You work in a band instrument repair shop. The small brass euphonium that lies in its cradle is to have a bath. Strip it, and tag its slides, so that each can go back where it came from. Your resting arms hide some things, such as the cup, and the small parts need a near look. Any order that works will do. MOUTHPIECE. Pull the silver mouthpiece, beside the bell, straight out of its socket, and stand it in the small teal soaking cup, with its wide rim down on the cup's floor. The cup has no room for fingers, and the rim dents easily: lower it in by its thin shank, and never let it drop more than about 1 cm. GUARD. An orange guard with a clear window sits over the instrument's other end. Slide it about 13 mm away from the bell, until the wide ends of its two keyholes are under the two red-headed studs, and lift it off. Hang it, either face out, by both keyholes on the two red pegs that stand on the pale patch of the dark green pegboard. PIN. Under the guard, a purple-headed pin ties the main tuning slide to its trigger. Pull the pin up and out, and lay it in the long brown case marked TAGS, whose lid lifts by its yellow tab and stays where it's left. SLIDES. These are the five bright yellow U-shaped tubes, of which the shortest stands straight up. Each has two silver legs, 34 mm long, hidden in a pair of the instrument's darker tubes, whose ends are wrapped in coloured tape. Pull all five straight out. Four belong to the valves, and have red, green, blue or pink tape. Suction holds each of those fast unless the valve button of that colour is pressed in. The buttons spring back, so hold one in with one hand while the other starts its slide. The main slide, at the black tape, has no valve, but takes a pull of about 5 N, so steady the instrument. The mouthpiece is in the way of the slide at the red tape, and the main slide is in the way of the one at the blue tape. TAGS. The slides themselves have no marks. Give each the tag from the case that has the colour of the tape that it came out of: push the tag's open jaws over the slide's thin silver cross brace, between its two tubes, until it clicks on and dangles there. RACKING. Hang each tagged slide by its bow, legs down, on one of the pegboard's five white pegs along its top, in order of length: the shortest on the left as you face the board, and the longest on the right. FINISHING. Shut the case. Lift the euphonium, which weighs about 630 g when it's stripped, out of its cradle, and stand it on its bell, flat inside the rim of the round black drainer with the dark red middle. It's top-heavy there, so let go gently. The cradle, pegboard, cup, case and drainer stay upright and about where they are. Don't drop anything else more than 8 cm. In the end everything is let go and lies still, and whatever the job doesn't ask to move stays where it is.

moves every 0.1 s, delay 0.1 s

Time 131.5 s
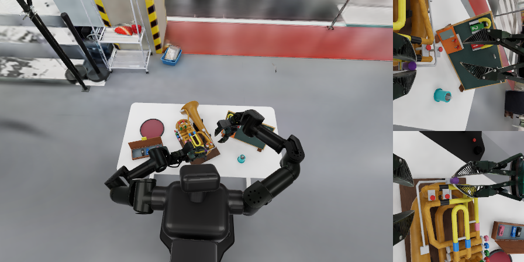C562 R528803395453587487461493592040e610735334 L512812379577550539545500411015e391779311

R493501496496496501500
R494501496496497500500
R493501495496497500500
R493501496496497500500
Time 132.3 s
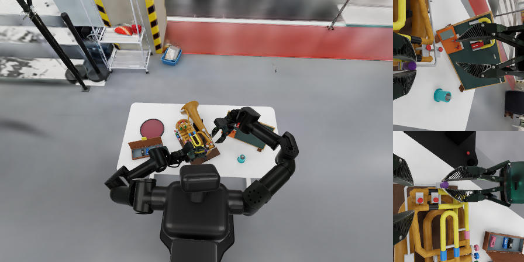C562 R524803392453585476455500589040e605736339 L512812379577550539545500411015e391779311

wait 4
R496507498500500500495
R493512497500500500495
R493514496
R496508498
R496506498
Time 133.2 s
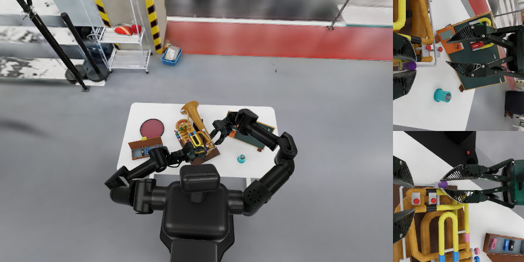C562 R522807391453585476455500589036e604737339 L512812379577550539545500411015e391779311

R496506499
R496507498
R496507499
R496507499
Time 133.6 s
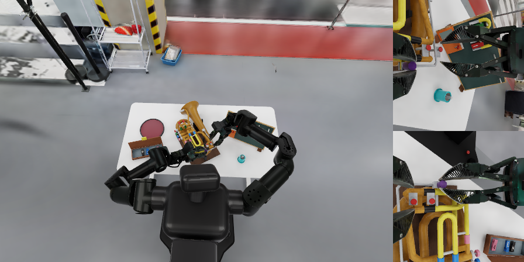C562 R521810390453585476455500589035e604738339 L512812379577550539545500411015e391779311

R496507498
R497504499
R498502500500499500474
R499500501500500500474
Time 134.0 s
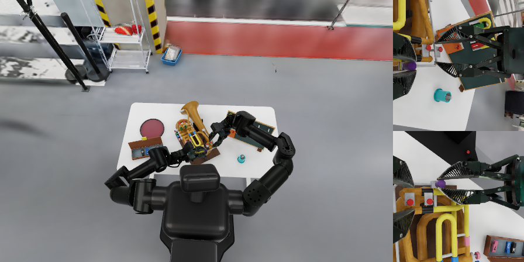C562 R520812390453585476455500589032e603739340 L512812379577550539545500411015e391779311

R500500500500500500481
R500500500500500500489
R500500500500500500489
R500500500500500500489
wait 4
R500501500 L500498500
L501497500
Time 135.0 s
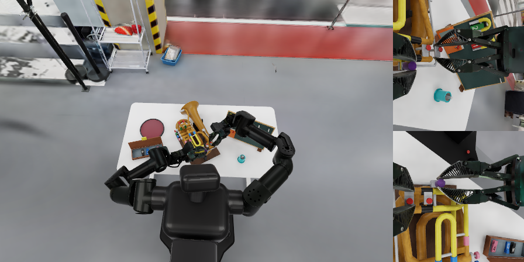C562 R519812390453585476454500589021e603739340 L512812379577550539545500411015e391779311

L501494500
L501492500
L501491500
L501493501
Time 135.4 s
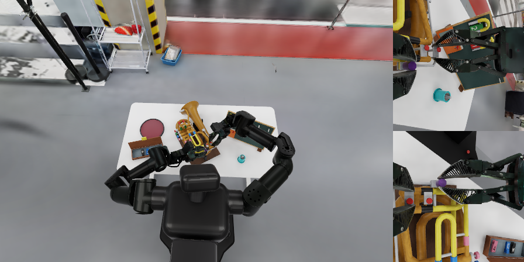C562 R519812390453585476454500589021e603739340 L512810379577551539545500411015e391779311

L501495501
L501497500
L501498500
hold
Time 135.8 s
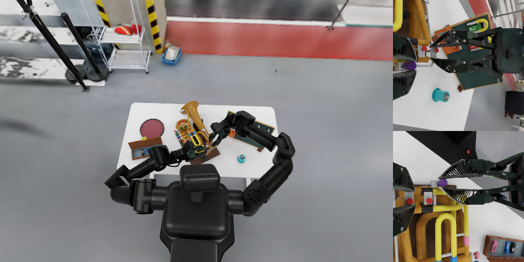C562 R519812390453585476454500589021e603739340 L512809379577550539545500411015e391779312

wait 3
L501492500
L501485499
L498479499
L495476498
L478473495499497501490
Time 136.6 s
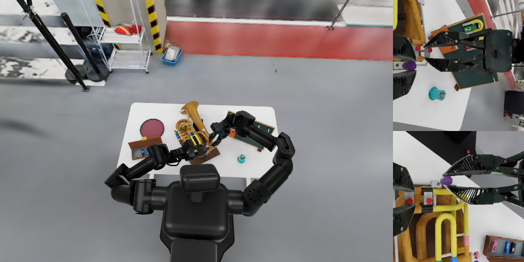C562 R519812390453585476454500589021e603739340 L512803378577550539545499411015e391778313

L462471492497494502490
L458485497495492503490
L461500503494490504490
L463508503492490504490e491493487
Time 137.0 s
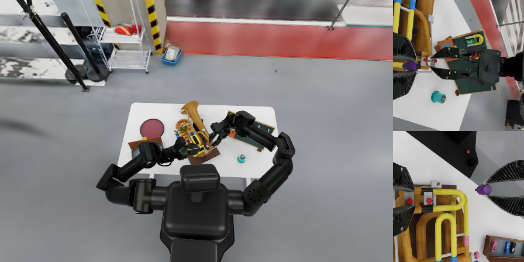C562 R519812390453585476454500589021e603739340 L498795377572555543553496416015e385773311

L463508502492490503490
L462507504493489503490
L463508503492490504490
L463508502492490504490
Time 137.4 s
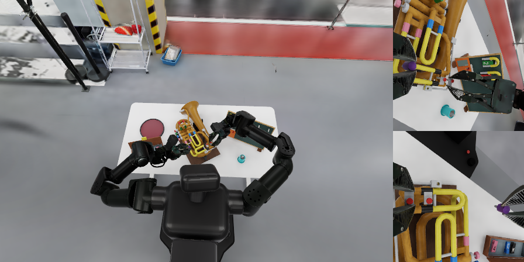C562 R519812390453585476454500589021e603739340 L484797378562563546566490425015e380768306

L462507503493490504490
L463507502492490504490
L463507503492489503490
L463507504493489503490
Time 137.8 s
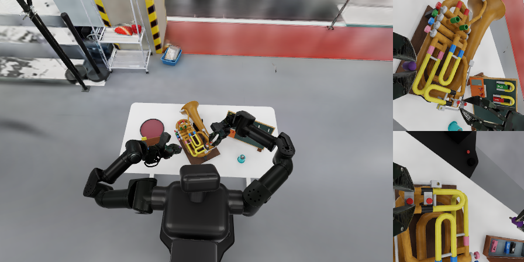C562 R519812390453585476454500589021e603739340 L469800380552572547576486437015e375761303

L464508502492490504490
L464508502492490504490
L463507503493489503490
L463507502492489503490
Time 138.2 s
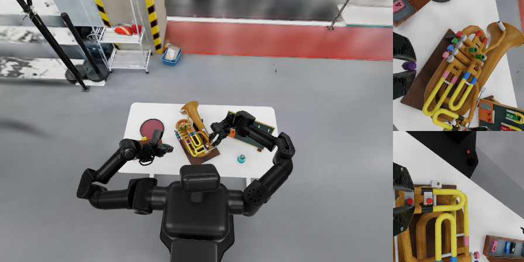C562 R519812390453585476454500589021e603739340 L454802381541579546586485450015e371755300

L463507502492489503490
L463507503493489503490
L464507502492490503490
L464507501492490504490e495482501
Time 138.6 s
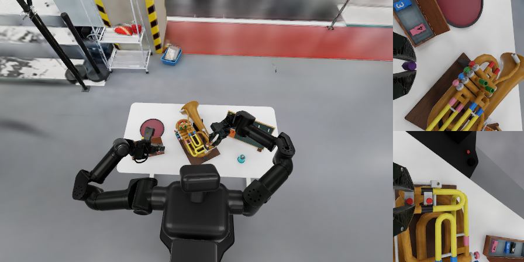C562 R519812390453585476454500589021e603739340 L439805383530585543593484466015e369749298

L463507501492490504490
L464507501492490503490
L463507502492489503490
L463507501492489504490
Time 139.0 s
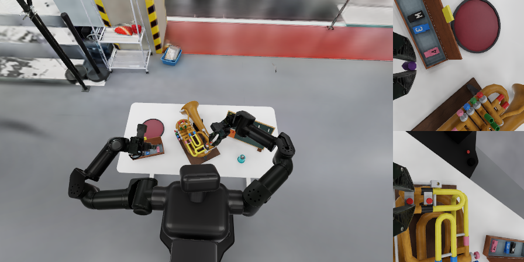C562 R519812390453585476454500589021e603739340 L424807384519591537597487482015e367743299

L464507502492490504490
L464507502492490503490
L463507501492489503490
L463507501493489504490
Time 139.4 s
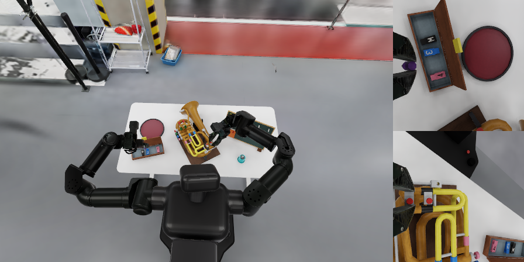C562 R519812390453585476454500589021e603739340 L410810385510595529600491498015e366734302

L463509501493490504490
L464510501492490503490
L463511501491489504490
L476508499494494503490
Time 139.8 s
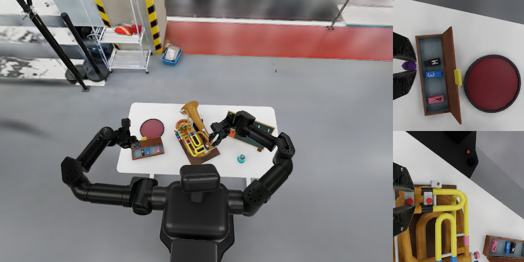C562 R519812390453585476454500589021e603739340 L395812387502598520599496513015e367723306

L484518499497497502490e504492512
L485529502497497501490e505493517
L483532503496496502490
L488522501497497502490
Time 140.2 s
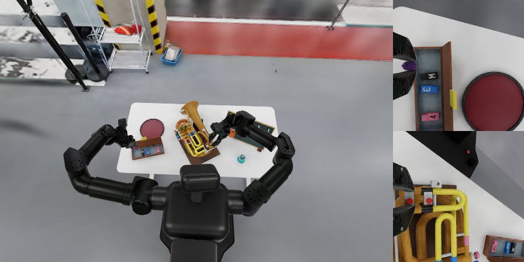C562 R519812390453585476454500589021e603739340 L388820388498599515598499520015e369716313

L494520500
L497520502
L497519501
L497516501
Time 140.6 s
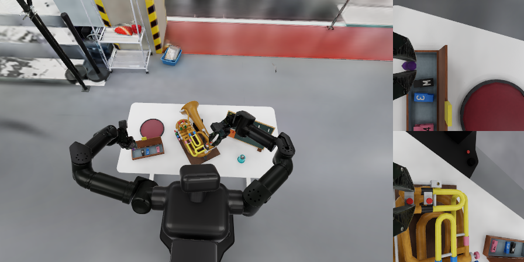C562 R519812390453585476454500589021e603739340 L386828389497599514598500521015e372715319

L498512501
L498510501
L499509501
L499508501
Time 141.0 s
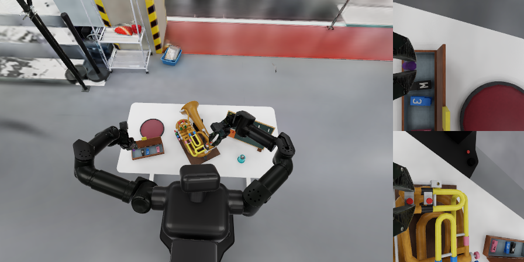C562 R519812390453585476454500589021e603739340 L385833390497599513598500521015e373716321

L499508501
L498508502
L499505501
L499502500
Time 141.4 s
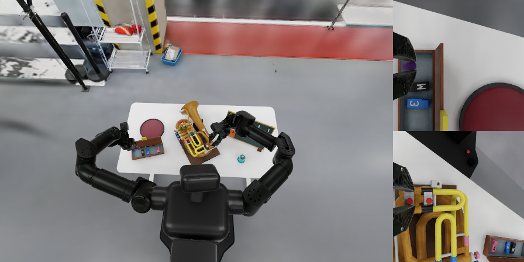C562 R519812390453585476454500589021e603739340 L385836390497599513598500521015e374716323

hold
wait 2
L500516500
L500531500500501500490
L500524495
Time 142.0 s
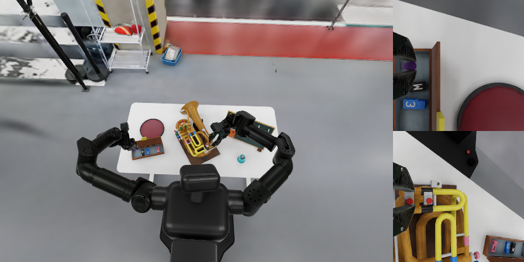C562 R519812390453585476454500589021e603739340 L385840391497599514598500521015e374717325

L500519496
L500520500
L500514498500501500514
L499505497500501500512
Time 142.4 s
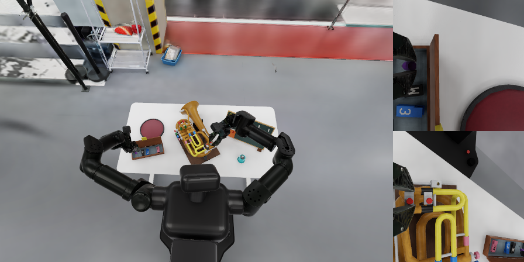C562 R519812390453585476454500589021e603739340 L385848390497599514598500520015e376719329

L500501500500500500509
hold
hold
hold
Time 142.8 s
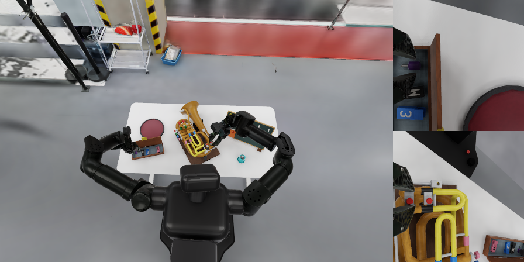C562 R519812390453585476454500589021e603739340 L385849390497599514598500520025e376720328

hold
L502477497500500500506
L503455494500500500506
L506443496501500499509
L507443496501500499506
L512444497503502498508
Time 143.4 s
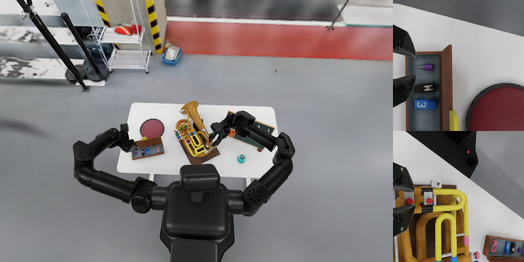C562 R519812390453585476454500589021e603739340 L385832387496599512598502520032e371717319

L516446497504504498506
L527464499505507497507
L535480501507511496505
L531490497505511497500e496527486
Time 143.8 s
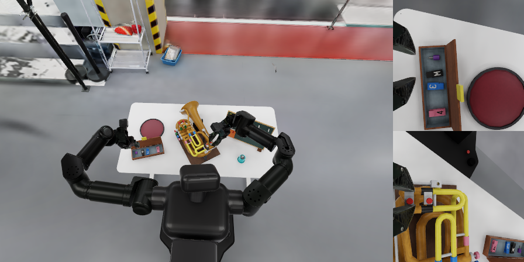C562 R519812390453585476454500589021e603739340 L393814385499598517599498513039e367721307

L532494499506511497500
L535497498506512497500
L532499495505511497500
L530497496505511497500e500515494
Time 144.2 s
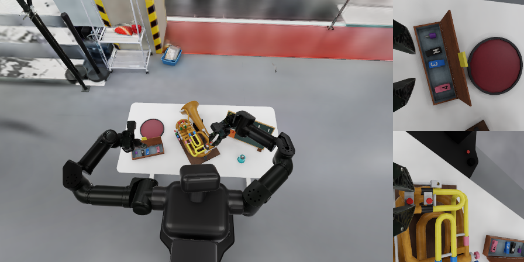C562 R519812390453585476454500589021e603739340 L406812384507597525600494496041e366729303

L535497497506513497500
L530496498505511498500
L531497497505511497505
L534497498506512497505
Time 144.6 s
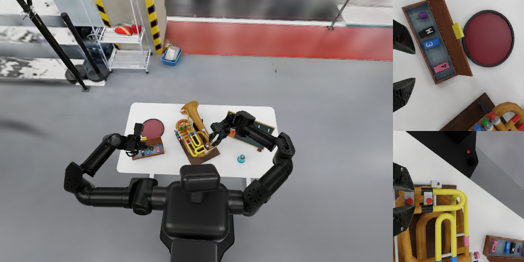C562 R519812390453585476454500589021e603739340 L418811382515594530597491480042e366733302

L530498497505510497500
L530498497505511498500
L535497497506512497500
L529497496505511498500
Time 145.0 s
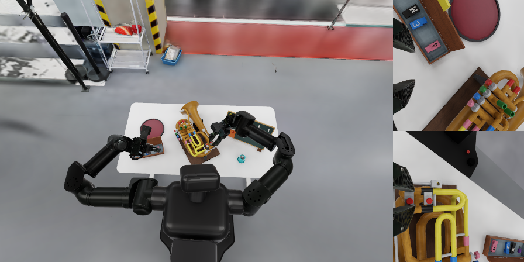C562 R519812390453585476454500589021e603739340 L431810382525590535592489464045e366733302

L529498496505511498500
L533498496506512498500
L529499494504510499500
L528500493504511499505
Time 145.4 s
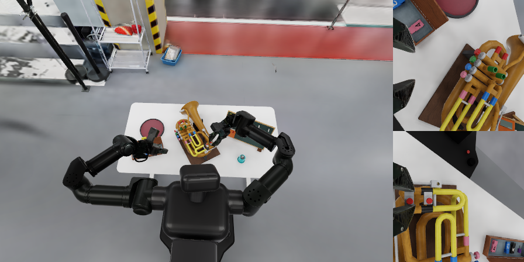C562 R519812390453585476454500589021e603739340 L444808381534586538585489449045e366727305

L532500494505513498505e505476515
L529500494504511498500
L528501494504511499500
L533500494505512498500
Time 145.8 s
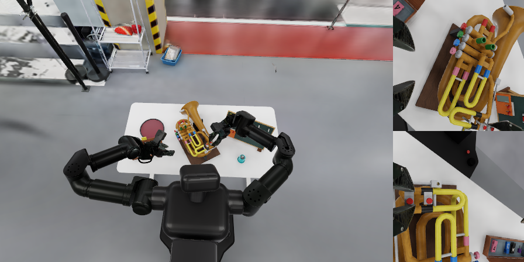C562 R519812390453585476454500589021e603739340 L456807379542582538576491435049e369717311

L529500493504510498500
L529500493504511498500
L534499495505513497500
L529500494504511498500
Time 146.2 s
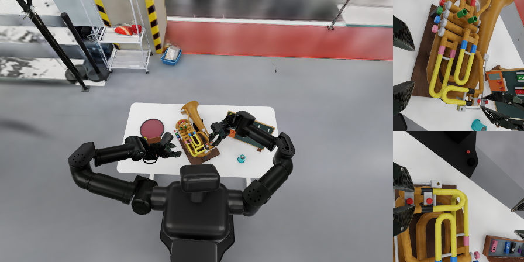C562 R519812390453585476454500589021e603739340 L469806378552577537564494423050e372711318

L529501494504510498506
L532499495505511498506
L529500494504511498505
L522506498502507499500
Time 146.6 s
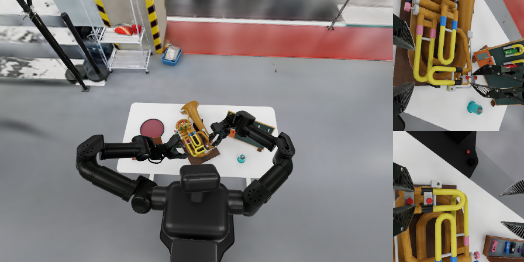C562 R519812390453585476454500589021e603739340 L482805376560573534551498414054e377709327

L516511503
L512511503501501500500
L510509502
L508508501500501500500
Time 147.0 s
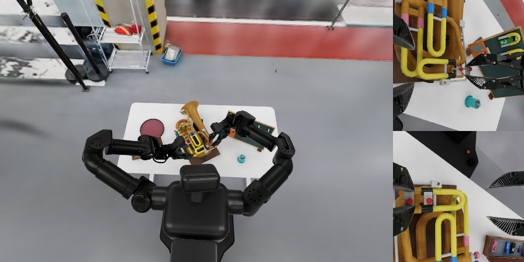C562 R519812390453585476454500589021e603739340 L489808377562571533547499412055e383709335

L506506502
L505506502500501500500
L505505502
L505505502
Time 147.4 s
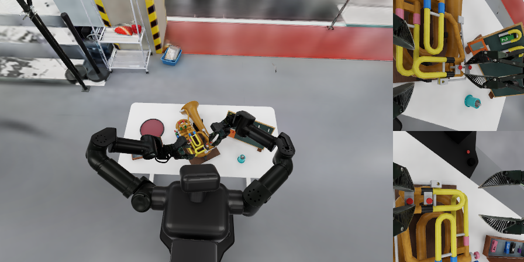C562 R519812390453585476454500589021e603739340 L491810378563571532546499411055e385710339

L505504502501501500500
L503503501
hold
hold
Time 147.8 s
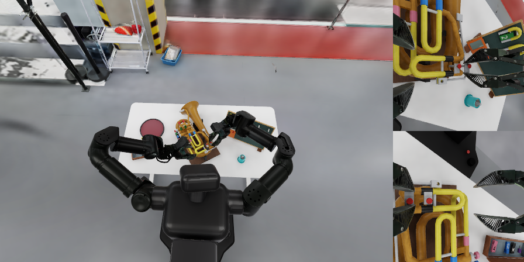C562 R519812390453585476454500589021e603739340 L493812378563571532545500411055e387710341

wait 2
L507508503
L513515506
L511514503
L509512502
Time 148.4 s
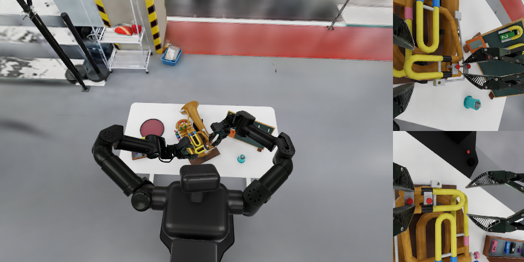C562 R519812390453585476454500589021e603739340 L496815380563571532545500411055e391712345

L508510504
L507510503
L505506502
L502503500499499500477
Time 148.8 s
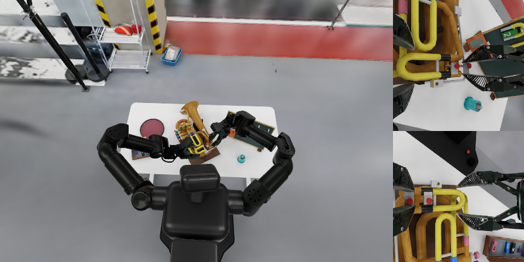C562 R519812390453585476454500589021e603739340 L499819381563571532545500411055e394714349

L501501500500499500477
L500500500500500500482
L500500500500500500487
L500500500500500500487
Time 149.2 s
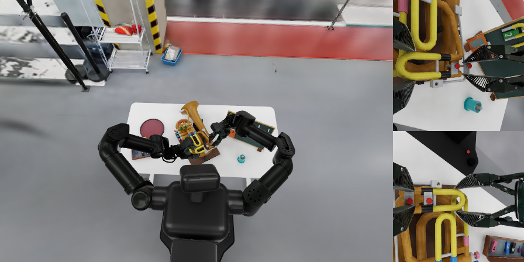C562 R519812390453585476454500589021e603739340 L499819381563571532546500411046e395715349

L500500500500500500487
L499501499
L498501499
L496501497
L494501496
L492501495
L491501495
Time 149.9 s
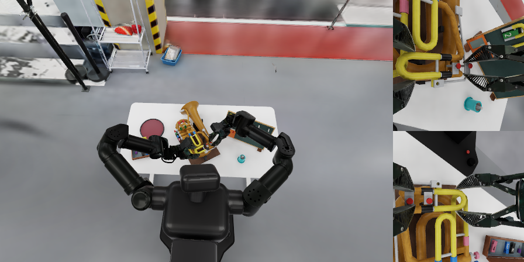C562 R519812390453585476454500589021e603739340 L498819381563570533546500411046e394715348

L493502496
L497501498
L498501499
L498501499
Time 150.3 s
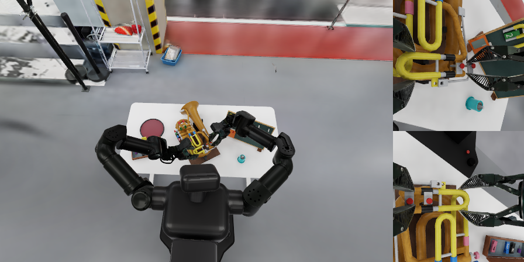C562 R519812390453585476454500589021e603739340 L497819380563570533546500411046e392715347

L498501499
L498501499
L499501499
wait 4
L494501496
L490501494
L490501494
L495500497
L496499498
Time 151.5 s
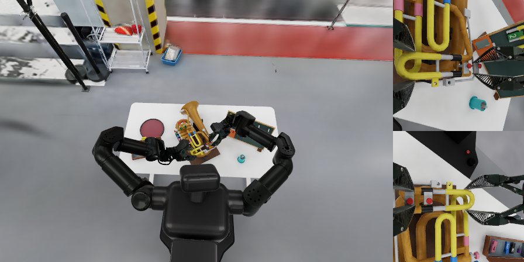C562 R519812390453585476454500589021e603739340 L493819378563571532546500411046e389715344

L495499497
L494499497
L495498497
L495497498
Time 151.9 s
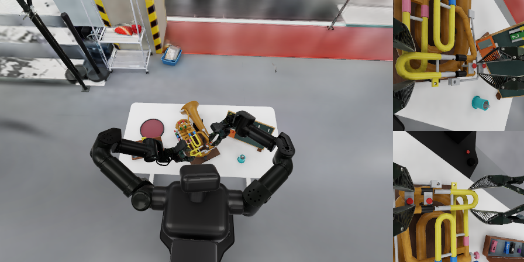C562 R519812390453585476454500589021e603739340 L490820376562571532546500411046e387715342

L498498499
L500498501
L502498501
L502498501
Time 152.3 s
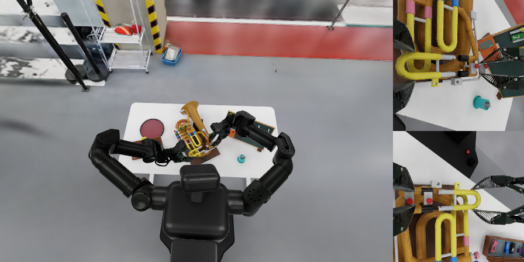C562 R519812390453585476454500589021e603739340 L489820376562571532546500411046e386715340

L502498501
L502498501
L502498501
L501498501
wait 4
R501501500500500500516 L499485499
R501501500500500500516 L497470498
R500499500500500500513 L495463499
R499497501500500500505 L496477500
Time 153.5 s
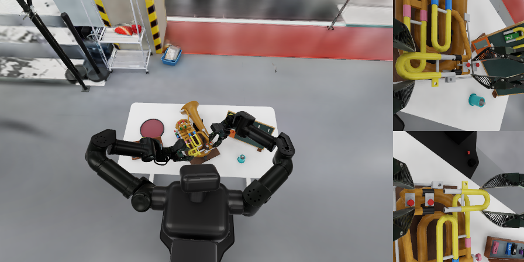C562 R520813390453585476454500589033e603739340 L489812375563571532546499411046e383711337

R505484504 L498477502496499496490
R511471507 L497471501490498492490
R509469508507501504500 L498474508489496490490
R505474504513501507500 L499486510488495490490
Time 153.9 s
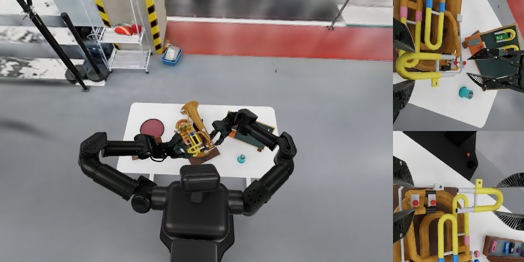C562 R522806391452585477455499589035e605737338 L489801374568568526546487412046e379708330

R501482496516501507505 L500493509487495489490
R497487494518501508505 L500493508487495489490
R495490490517500508507 L500494507487495489490
R496492490516501508505 L501494507487496489490
